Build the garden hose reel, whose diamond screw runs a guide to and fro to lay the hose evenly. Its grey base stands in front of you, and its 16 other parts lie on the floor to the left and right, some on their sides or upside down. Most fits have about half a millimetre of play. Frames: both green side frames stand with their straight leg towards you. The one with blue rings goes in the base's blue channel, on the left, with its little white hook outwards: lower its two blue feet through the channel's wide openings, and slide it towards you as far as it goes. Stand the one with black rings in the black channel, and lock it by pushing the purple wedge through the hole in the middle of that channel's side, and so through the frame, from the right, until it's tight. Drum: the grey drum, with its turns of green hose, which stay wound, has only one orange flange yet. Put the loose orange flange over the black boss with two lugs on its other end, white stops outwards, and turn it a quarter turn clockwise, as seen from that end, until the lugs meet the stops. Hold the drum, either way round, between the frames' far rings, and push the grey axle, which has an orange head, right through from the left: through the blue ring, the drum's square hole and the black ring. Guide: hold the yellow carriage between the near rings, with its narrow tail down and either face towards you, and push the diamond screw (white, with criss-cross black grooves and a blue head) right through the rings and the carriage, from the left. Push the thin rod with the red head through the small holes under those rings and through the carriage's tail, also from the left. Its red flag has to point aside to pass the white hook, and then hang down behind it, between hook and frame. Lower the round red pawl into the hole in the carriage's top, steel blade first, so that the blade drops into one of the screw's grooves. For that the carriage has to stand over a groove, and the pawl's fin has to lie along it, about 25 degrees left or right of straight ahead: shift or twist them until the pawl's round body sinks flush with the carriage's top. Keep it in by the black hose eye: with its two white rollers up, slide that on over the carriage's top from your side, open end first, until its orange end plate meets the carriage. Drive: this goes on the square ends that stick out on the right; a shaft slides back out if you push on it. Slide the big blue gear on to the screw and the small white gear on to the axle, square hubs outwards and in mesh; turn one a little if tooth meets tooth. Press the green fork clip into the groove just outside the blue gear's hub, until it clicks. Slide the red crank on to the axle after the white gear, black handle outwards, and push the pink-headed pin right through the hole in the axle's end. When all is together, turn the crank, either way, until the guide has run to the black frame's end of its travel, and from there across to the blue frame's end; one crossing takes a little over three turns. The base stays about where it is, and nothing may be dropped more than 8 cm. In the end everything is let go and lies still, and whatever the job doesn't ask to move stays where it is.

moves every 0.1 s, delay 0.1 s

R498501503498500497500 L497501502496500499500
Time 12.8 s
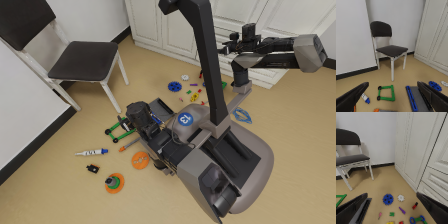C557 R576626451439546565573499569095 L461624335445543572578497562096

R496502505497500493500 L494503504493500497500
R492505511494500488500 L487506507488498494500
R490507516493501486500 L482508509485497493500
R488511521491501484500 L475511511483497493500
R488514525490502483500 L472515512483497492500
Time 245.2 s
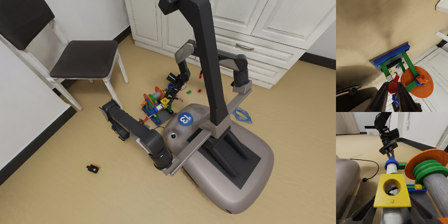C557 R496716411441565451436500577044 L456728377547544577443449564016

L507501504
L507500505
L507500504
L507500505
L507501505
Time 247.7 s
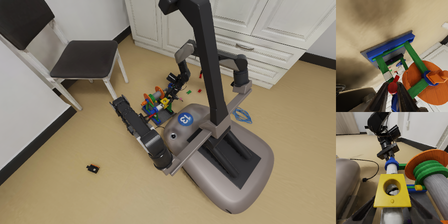C557 R496716411441564451436500577044 L468728388547544577443449564016

L503501501
L504500501
L504500501
L503500501
L503500501
L503500501
L503501501
L503500501
R499500500 L503500500
L503500500
L503501501
L503501501
L503500500
L504500500
L503501501
L503500501
L503500500
R500500500500500500517 L503500501494500495490
R500500500500500500517 L502500502489500490490
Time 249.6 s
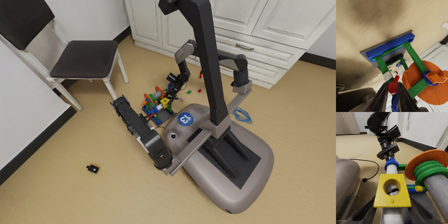C557 R495716411441565451436500577044 L469728388548545576442451565016

R500500500500500500515 L503499502486500488490
R501500499 L503499501486500488490
R507494505 L503499501486501487490
R512487512500500499500 L503499501485501487490
R517478518501501499500 L502499501487500488490
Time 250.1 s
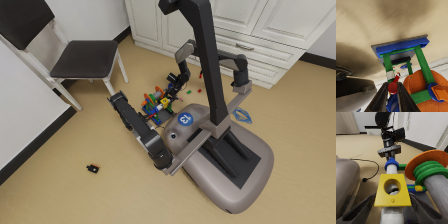C557 R498715411443565450435501576059 L469728387558551564434482573016

R517471524502501500500 L502499500488500489490
R514474521 L501499500491500492490
R514487527508503497500 L501499500490500490490
R518499532514504493500 L502499500487500488490
R522504533516503491485 L502499500486500487490
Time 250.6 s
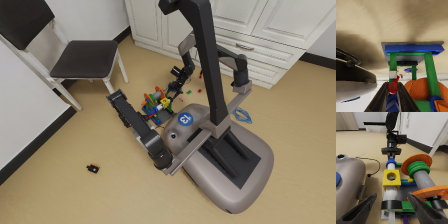C557 R506709422445573459437496577059 L469728387566552554433508574016

R521504533516503491485 L502499500486500487490
R521504532516502490490 L502499500486500487490
R523504530515502490500 L502499500486500486490
R524503530515502490500 L502499500486499486490
R525502530515501489500 L502499500486499486490
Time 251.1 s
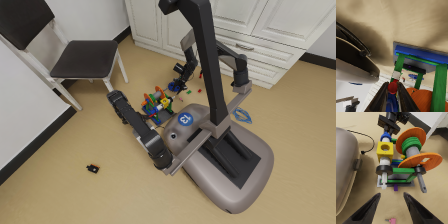C557 R517712436458589484438485577045 L469728387577549541438539568016

R526502529514500489500 L502500500491499491490
R525501529514500489500 L502500500497499496490
R526506529514501488500
R526510529514500488500
R516508517508500493500
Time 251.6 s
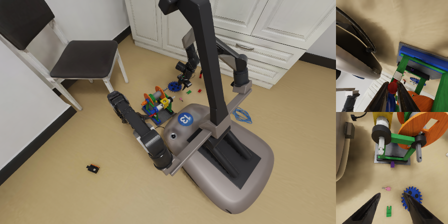C557 R530715451478597509434478572044 L469728387580547538441548565016

R517513514506500492500
R521518518509499490500
R520518517508500491500
R521521515506500491500
R522524518508499490500
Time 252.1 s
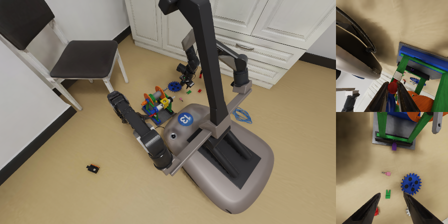C557 R537721457490597521430478568044 L469728387580547538441548565016

R522523517508500490500
R525524514507500490500
R527525514507499489500
R527524513506499489500
R529524511506500489500
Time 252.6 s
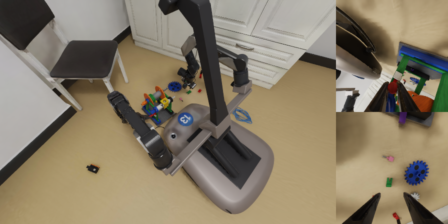C557 R548732466507593536425481564044 L469728387580547538441548565016

R531524512507500488500
R529522510505499489500
R531522509505499488500
R534520510506500487500
R531519507505500489500
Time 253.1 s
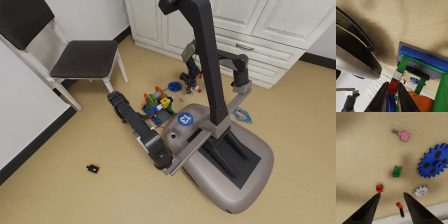C557 R559740472522586546421488561044 L469728387580547538441548565016

R529516504504499490500
R525513503503499491500
R522511503502500492500
R518509503502500494500
R515507502502500495500
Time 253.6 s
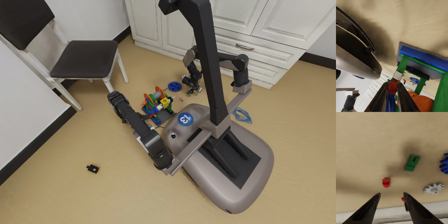C557 R569745474532580551419495559044 L469728387580547538441548565016

R510505501501500497500
R507505501
R506506501500500498500
R507507501
R507507501500500497500
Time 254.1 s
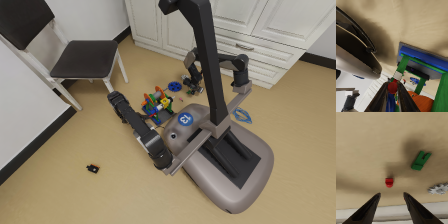C557 R571748474535578553419497559044 L469728387580547538441548565016

R508507501
R506506500
R504503500
R503501500
hold
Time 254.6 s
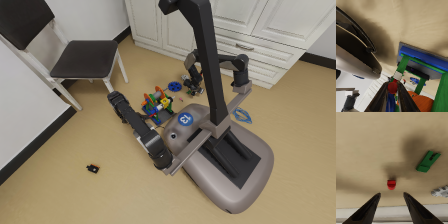C557 R573750474536577553419498559044 L469728387580547538441548565016

hold
R502500501
hold
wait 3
R502508502 L501499501501500499518
R504516505 L501499501501500499518
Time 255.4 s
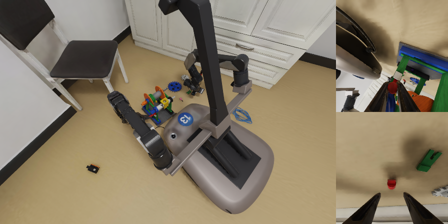C557 R573751475536577553419498558044 L470727387580546538441549565024

R507520507501501500500 L501500500500500499515
R509521505 L498501499
R508518504 L489496496
R507515503 L482491493
R504510502 L470489488502500502500
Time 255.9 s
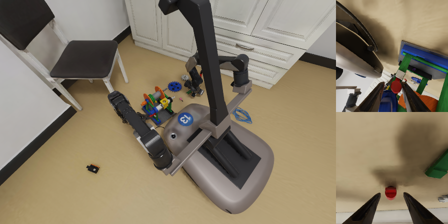C557 R575758478536576553419497559044 L469726386582544537443550565033

R503506501 L463489486503500503500
R501504500 L468492488501499503500
R501502500 L471503486504501508505
R500502500 L471511482507503513505
L479508488505502509500
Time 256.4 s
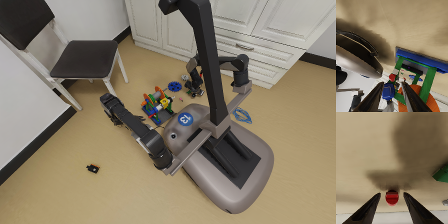C557 R576760478537576553419498559044 L455725380578550539441537571037

R500501501500500500460 L477509486505502510500
R500500500500500500460 L474512482507504514500
R500500500500500500470 L480509487504502510500
R499500500500500500480 L477508484503502510500
R500500500500500500480 L473511482506505514500
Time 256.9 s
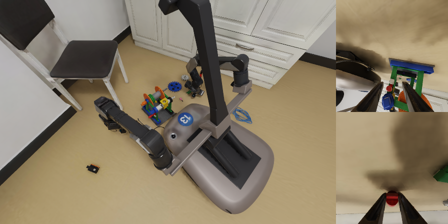C557 R576760478537576553419498559021 L446729373570559540440520577037

R500500500500500500480 L480508487504503510500
L478508483503503510500
L474510480505506514500
L480507485503504510500
R500497500 L477506482502503510500
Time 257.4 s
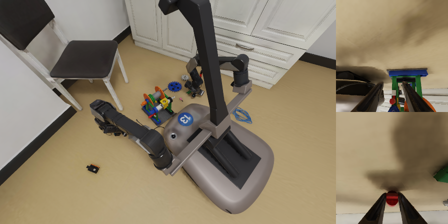C557 R576760478537576553419498559021 L435734365560570539445501583037

R500494500 L473508479504506514500
R499495501 L479506484503504510500
R496485501 L478506481501503510500
R493475501501499501490 L474508478502506514500
R493477501 L480505482502505510500
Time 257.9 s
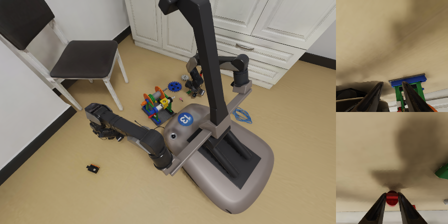C557 R578756477538576552419500559021 L426738358550578538455486588037

R493487503 L478504479501504510500
R495495502 L474506476501507513500
R496498501 L479504480501505511500
R497498501 L478503478500504511500
R497498501 L475503474500507513500
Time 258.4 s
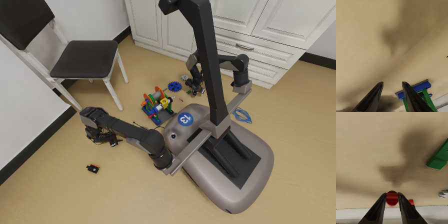C557 R577753478537576553419498559021 L415741348537586535469476592037

R497499501 L478502479500505510500
R498499500 L477501476499505510500
L476502473499508513500
L480502477499505510500
L479500474498504510500
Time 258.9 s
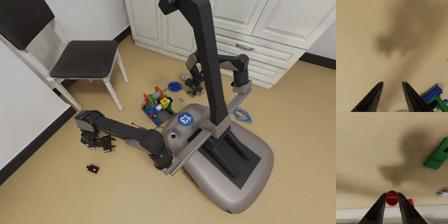C557 R576753478537576553419498559021 L406742338526591531483472595037

L476500472497508512500
L480499475497506510500
L479498474497505510500
L477498471497507511500
L480497473497506510500
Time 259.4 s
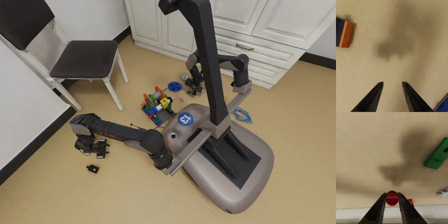C557 R576753478537576553419498559021 L397742327512596525501474597037

L480496471496506510500
L480496469495507510500
L480496472495506509500
L480494470494506509500
L481494470494507510500
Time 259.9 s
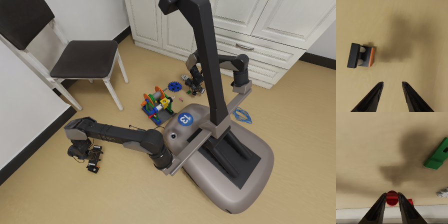C557 R576753478537576553419498559021 L388741314500598517517483597037

L483494471495506509500
L486494473495505507500
L488494477495504506500
L490495481496503505500
L491495484497502504500
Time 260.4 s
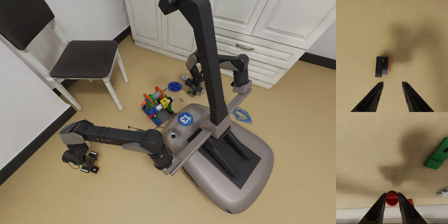C557 R576753478537576553419498559021 L381739303489599510529494596037

L492496487497502504500
L494496488497502503500
L496499491498501502500
L495501492498501502500
L494503492498501502500
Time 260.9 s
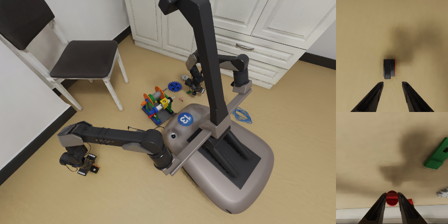C557 R576753478537576553419498559021 L380738300485599508532497595037

L495505491498501502500
L497503492
L499501494
L499500496
L498499496
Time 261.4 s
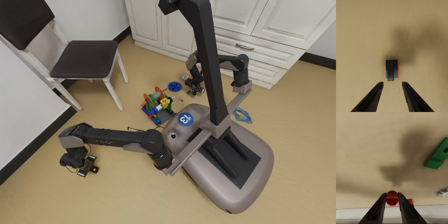C557 R576753478537576553419498559021 L379740298484598506533499595037

L498499496
L499499497
hold
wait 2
R498492500499500501490 L498509502
R497484500 L497518503501500501500
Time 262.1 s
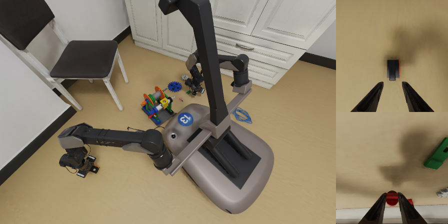C557 R577752478537576553419498559021 L377740297483598506533500595037

R481484499496499506490 L498523503
R466489497494498510490 L502525503
R466493498495498508490 L502519503
R466493495494497508490 L503515503
R465493491492497509490 L503512502
